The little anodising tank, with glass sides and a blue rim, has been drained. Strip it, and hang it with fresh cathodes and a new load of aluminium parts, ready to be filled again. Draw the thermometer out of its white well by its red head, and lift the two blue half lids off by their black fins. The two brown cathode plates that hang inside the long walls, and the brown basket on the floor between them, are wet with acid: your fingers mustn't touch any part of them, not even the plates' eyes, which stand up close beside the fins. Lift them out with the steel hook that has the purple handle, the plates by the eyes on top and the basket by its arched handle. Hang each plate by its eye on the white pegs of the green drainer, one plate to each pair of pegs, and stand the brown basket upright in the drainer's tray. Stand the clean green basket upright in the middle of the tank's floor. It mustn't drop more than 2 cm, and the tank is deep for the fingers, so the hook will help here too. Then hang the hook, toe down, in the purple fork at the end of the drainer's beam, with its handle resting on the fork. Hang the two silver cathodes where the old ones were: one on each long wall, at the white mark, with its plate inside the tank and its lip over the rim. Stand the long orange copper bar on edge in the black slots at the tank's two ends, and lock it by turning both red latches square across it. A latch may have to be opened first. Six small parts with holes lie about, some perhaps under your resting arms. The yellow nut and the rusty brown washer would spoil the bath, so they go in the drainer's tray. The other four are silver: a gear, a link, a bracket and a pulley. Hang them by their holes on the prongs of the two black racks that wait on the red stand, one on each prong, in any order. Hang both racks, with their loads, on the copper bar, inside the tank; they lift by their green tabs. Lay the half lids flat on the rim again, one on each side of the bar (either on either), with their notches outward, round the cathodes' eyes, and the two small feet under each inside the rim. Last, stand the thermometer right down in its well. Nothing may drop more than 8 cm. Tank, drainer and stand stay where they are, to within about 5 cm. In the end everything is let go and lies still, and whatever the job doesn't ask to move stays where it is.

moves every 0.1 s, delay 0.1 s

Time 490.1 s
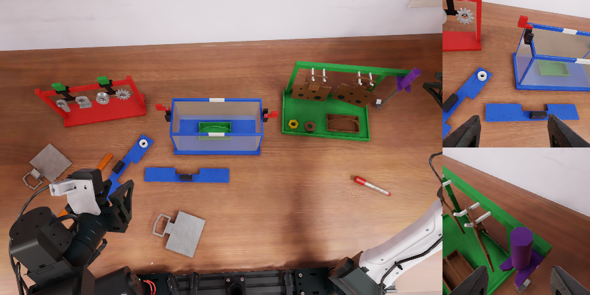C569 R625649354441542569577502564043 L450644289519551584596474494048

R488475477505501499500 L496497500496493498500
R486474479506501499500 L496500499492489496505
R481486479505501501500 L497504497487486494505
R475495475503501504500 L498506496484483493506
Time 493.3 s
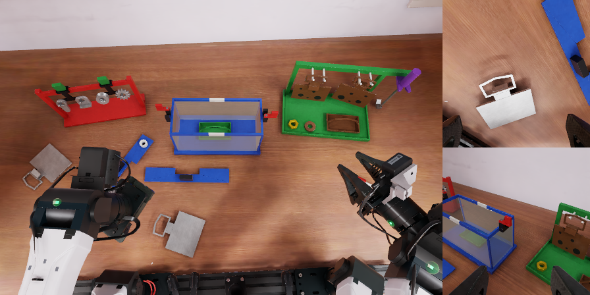C569 R564634300446519582583497555043 L455665278514598510549484586074

R504504502497503501500 L506521491484485493500
R504504502497503501500 L507524492486487494500
R504504502498503500500 L506525490487489495500
R504504502498502500500 L505521493490490496500
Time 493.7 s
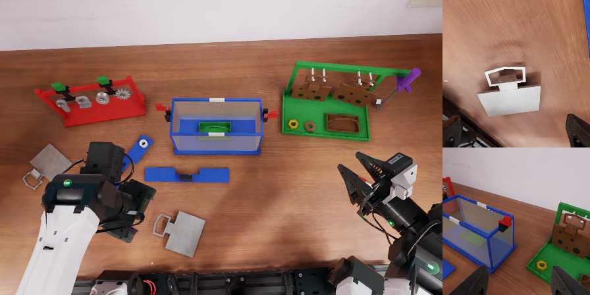C569 R564634300446520582583498555043 L457672276520598497537495593074

R504504502498502500500 L504518494493493497500
R504505502498502500500 L504515494496495498500
R504505502497502501500 L503514494496497499500
R504505502497502501500 L503513494496498500500
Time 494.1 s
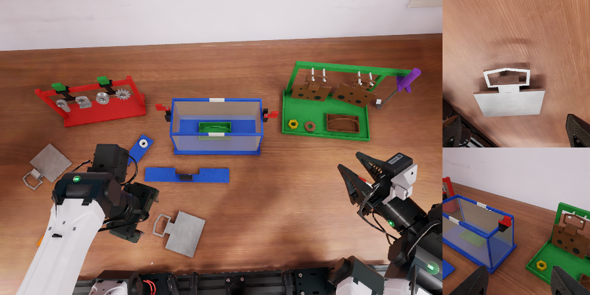C569 R564634300446520582583498555043 L459676275523597495532497595074

R504505502497502501500 L503513495497499500500
R504504502498502501500 L502511494497499500500
R504504502498502501500 L500508494497499501500
R503504502498502500500 L498505495
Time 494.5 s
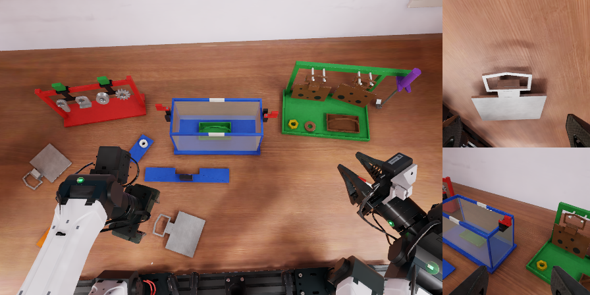C569 R564634300446520582583498555043 L459678275523597495531498595074

R503504502 L498505496
R504504502498502500500 L498505496
R503504502498502500500 L499505496
R503504502 L499505495
R503504502498502501500 L499505496
R503504502 L499505496
R503504502 L499505496
R503504502 L499505496
R503504502 L499504496
R503504502 L498504496
R503504502 L498502498
R502503501 L498502498
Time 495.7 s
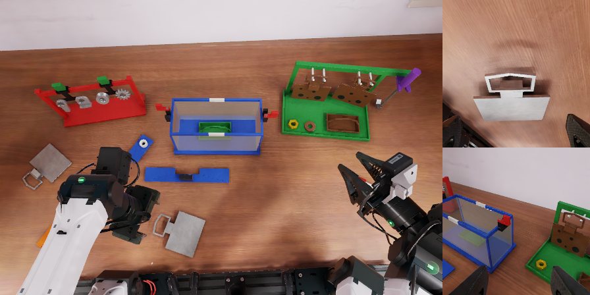C569 R565635301447520582584499554043 L459679274523597493531499595074

R502503501 L499502498
R501502500 L499502498
L499502498
L499502498
L498502498
L498502499
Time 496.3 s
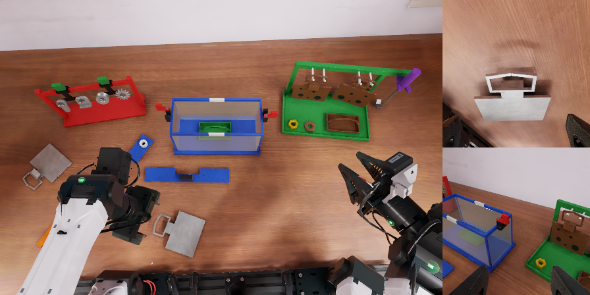C569 R565635301448521583584499554043 L459679274523597493531500595074

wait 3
L502510498
L505520497499500502500
L507527494
L506526493
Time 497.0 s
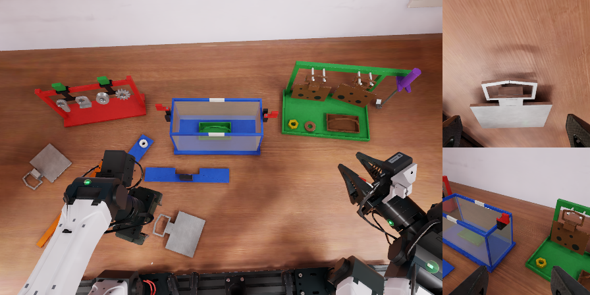C569 R565636301447521583584499554043 L460685274523597493532499595074

L505522494
L504518495
L503513496
L502510496
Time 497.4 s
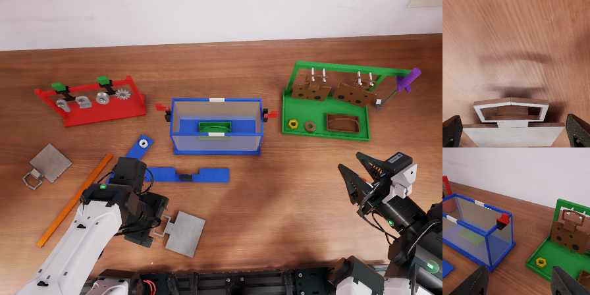C569 R565636301447521583584499554043 L462691273523597492531500595074

L502509498
L502508498
L502508497
L501508498
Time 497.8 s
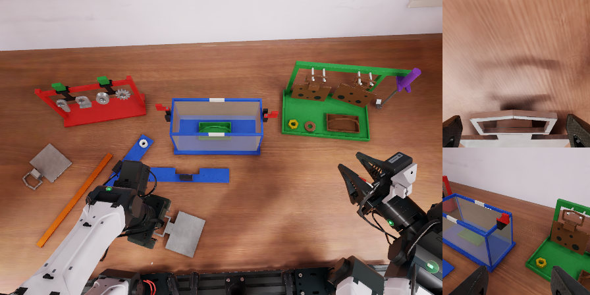C569 R565636301447521583584499554043 L463694272522597492531500595074

L501507498
L500503499499501500500
L500499500
hold
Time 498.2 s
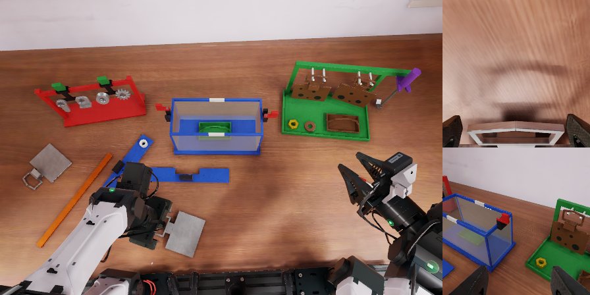C569 R565636301447521583584499554043 L463696272522597491530501595074

L500498502
L500498502
L500498502
L500498502
L500498502
L500498502
L500498503
L500498503
L500498503
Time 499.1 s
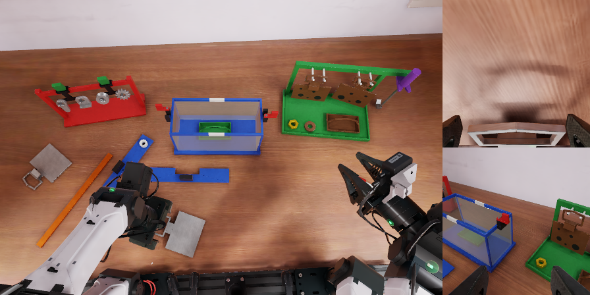C569 R565636301447521583584499554043 L463696272522597491531501595074

L501498503
L501498503
L501498503
L500498503501500500460
L500498503502500500460
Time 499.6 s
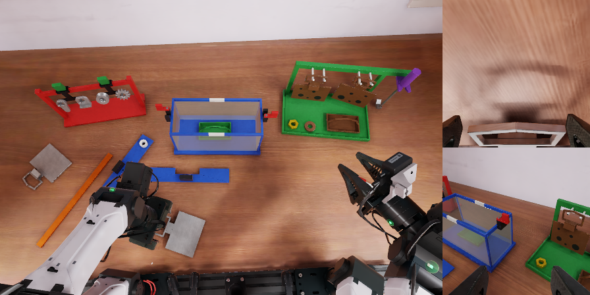C569 R565636301447521583584499554043 L463696272522597491531501595054

L500498503501500500460
L500498503501500500460
L500498503501500500460
L502486507503500500490
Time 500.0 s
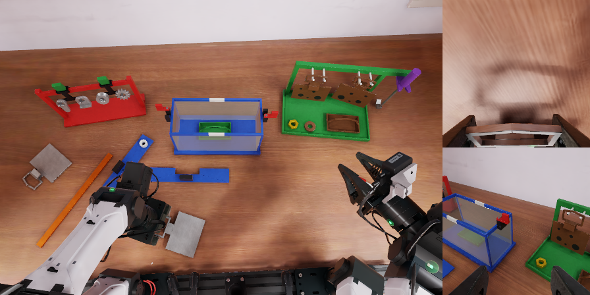C569 R565636301447521583584499554043 L463696272522597491531501595054

L503474510504500499490
L503465514507500500490
L503461515509501501490
L506461518510504503490
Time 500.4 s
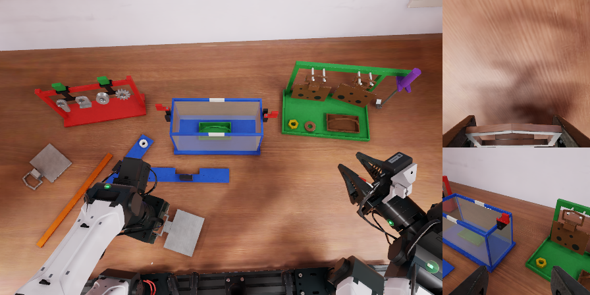C569 R565636301447521583584499554043 L463688273521598493533500595054

L510461523512505505490
L514461531515508508490
L515460534516509510490
L514460537518511511490
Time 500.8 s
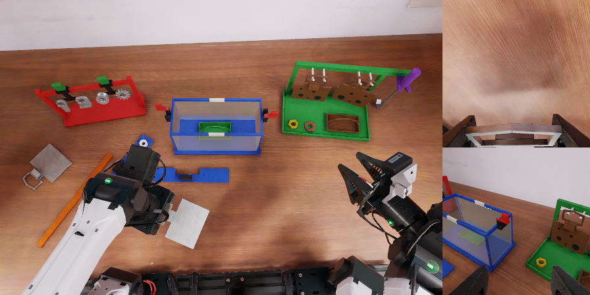C569 R565636301447521583584499554043 L468675281515599504544490589054

L513461537518512512490
L513461537518512514490
L513459538518512514490
L512458539519513514490
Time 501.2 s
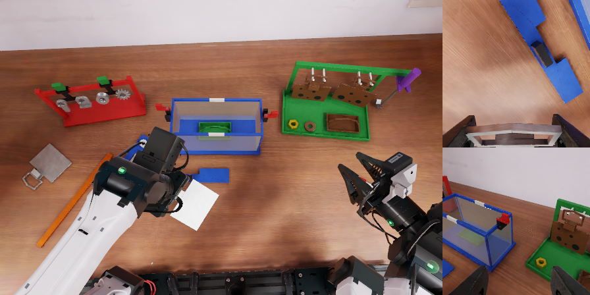C569 R565636301447521583584499554043 L474663293505598520558481579054

L511458539520513515490
L512457540520513515490
L512457541520513515490
L512457540520513515490
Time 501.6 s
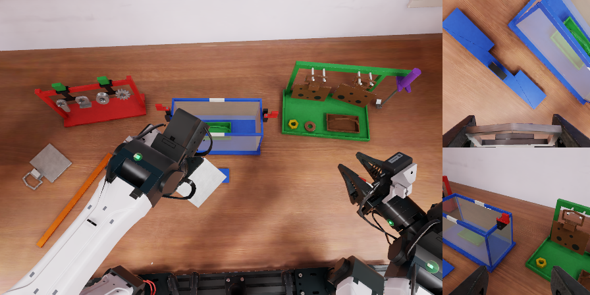C569 R565636301447521583584499554043 L480651305497593538571475566054

L512457539521514515490
L513458540521514515490
L513458540521514516490
L513461540521514516490
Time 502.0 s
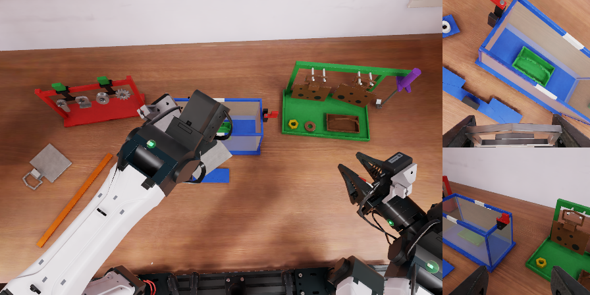C569 R565636301447521583584499554043 L485639317493583556583474549054

L513462539521514516490
L512465537520514517490
L513467536519514518490
L510480535517514519490
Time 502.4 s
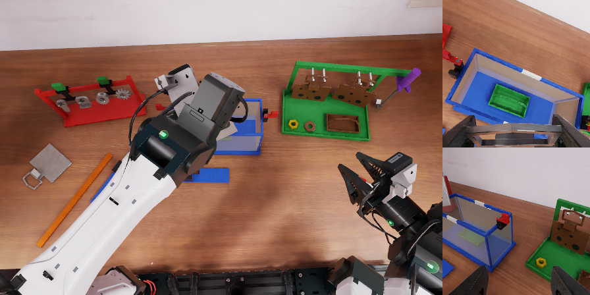C569 R565636301447521583584499554043 L491630330493568573592477530054

L507492535515514521490
L508504533514514521490
L509517529512514521490
L504520519506511518490
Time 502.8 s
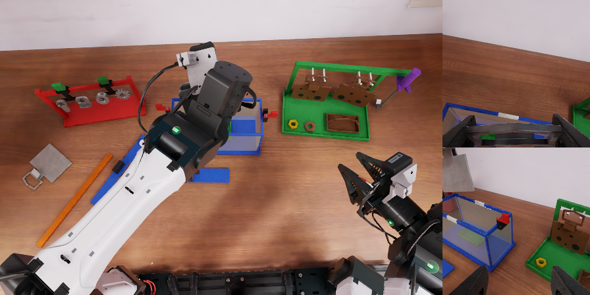C569 R565636301447521583584499554043 L498627343499550587598484510054

L500521515505508516490
L500517515506507512490
L501518514505506510490
L499518509502505509490
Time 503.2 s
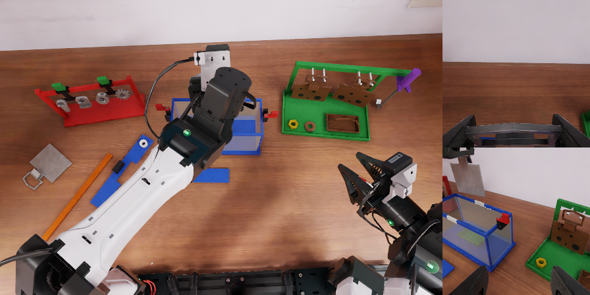C569 R565636301447521583584499554043 L500631348500542591600495502054

L498518505500503506490
L497515503500502503490
L497515502
L497515502
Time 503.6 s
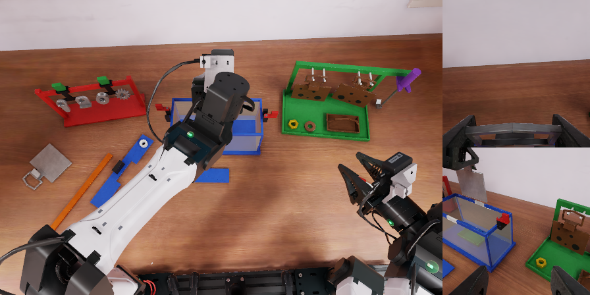C569 R565636301447521583584499554043 L500635349501541591600499499054

L497515502
L497512502
L495507500
L493502499501499500490
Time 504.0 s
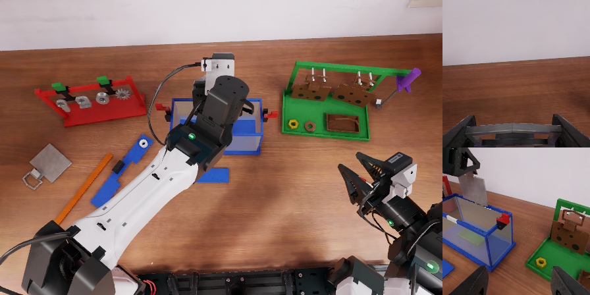C569 R565636301447521583584499554043 L500637349501542591600500498054

L493501500
L493500500
L494498500
L494498500
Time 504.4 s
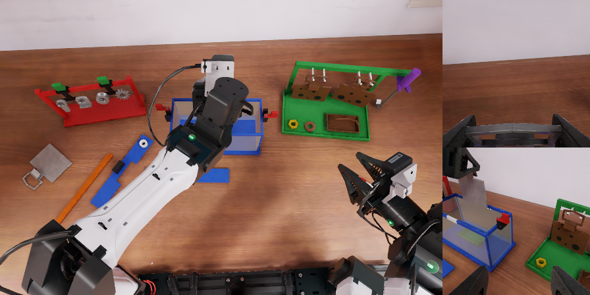C569 R565636301447521583584499554043 L500638349501542591600500498054

L494498500
L494498500
L494498500
L494498500
L495497499
L496495499
L498494499
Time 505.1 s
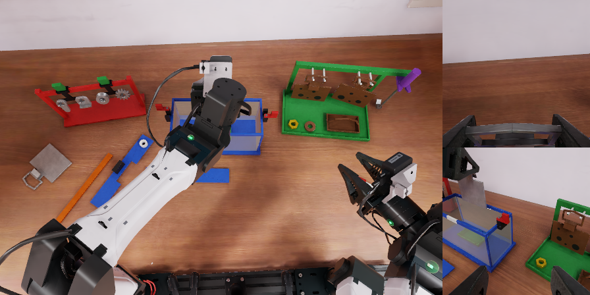C569 R565636301447521583584499554043 L499639349500542591600501499054

L498493499
L498493499
L499508501500499501490
L498523503499499502490
L498528504498499503490
L499539505497499503490
